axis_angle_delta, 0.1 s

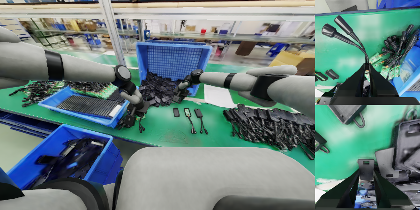R 579 -112 15, 11 -6 -99, 53 85 1, 33. L 371 152 77, 7 -4 -100, 28 96 -2, 11. Base. Camera 62 61 482, 70 0 -72, 1 -100 0

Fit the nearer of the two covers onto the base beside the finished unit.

right position: 0.1 -0.2 1.1; rotation: -0.60 -0.55 -0.59 0.3; gripper: 0.0
left position: 0.0 0.0 0.0; gripper: 0.0
base: 0.0 0.0 0.0
